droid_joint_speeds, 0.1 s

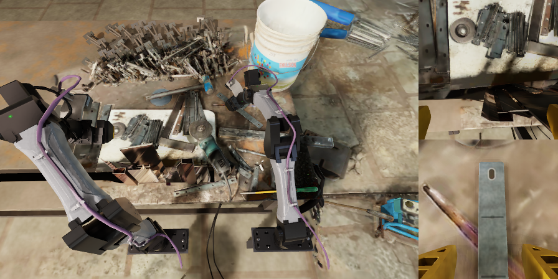R joints 7 151 130 -36 -21 -30, 610 -80 7, 45 43 -78, 69 -72 1, 50. L joints 40 89 108 -87 19 37, 276 381 289, 48 -2 -88, -3 -100 0, 93. Camera -41 41 810, 48 -1 -88, -1 -100 0

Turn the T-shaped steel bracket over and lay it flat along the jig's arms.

[0.00, 0.03, -0.07, 0.11, 0.00, 0.00, 0.46, 0.00, 0.00, 0.00, 0.00, 0.00, 0.00, 0.00]
